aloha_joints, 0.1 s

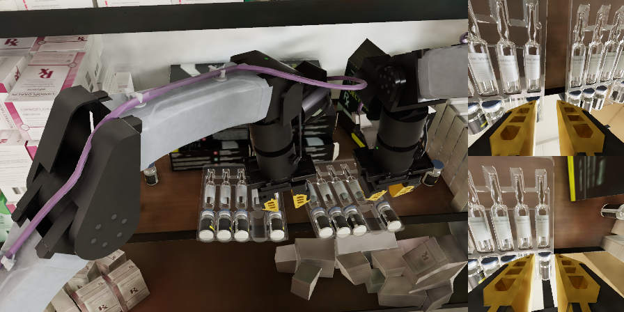R joints 10 102 67 -52 8 7, 319 -278 59, 6 -13 -99, 5 -99 14, 23. L joints -50 145 134 -70 10 -51, 311 -111 57, -4 -21 -98, 0 -98 21, 23. Camera -86 6 569, 70 -6 -71, -8 -100 0
[-0.875, 2.539, 2.336, -1.229, 0.170, -0.884, 0.25, 0.176, 1.789, 1.165, -0.909, 0.143, 0.118, 0.25]

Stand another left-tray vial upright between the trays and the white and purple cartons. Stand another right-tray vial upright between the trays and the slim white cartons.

[-0.874, 2.550, 2.361, -1.275, 0.180, -0.884, 0.25, 0.171, 1.788, 1.165, -0.963, 0.130, 0.121, 0.24]
